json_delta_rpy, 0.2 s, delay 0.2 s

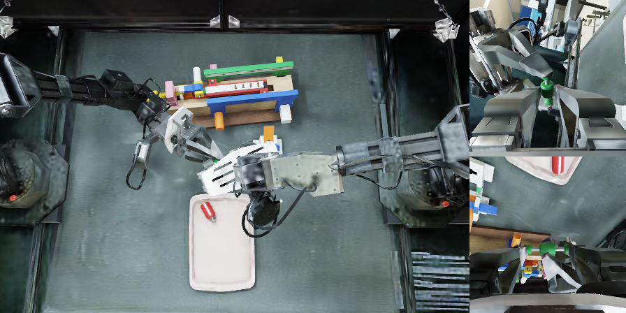R 15 2 195, 27 38 -89, -46 86 23, 51. L 20 7 190, -64 -77 1, -17 12 -98, 14. Camera -180 -17 993, 25 -1 -97, 1 -100 1

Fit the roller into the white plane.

{"right": {"position": {"x": 0.1, "y": -0.1, "z": -0.8}, "grip": 0.17}, "left": {"position": {"x": -0.2, "y": 0.2, "z": 0.4}, "grip": 0.49}}
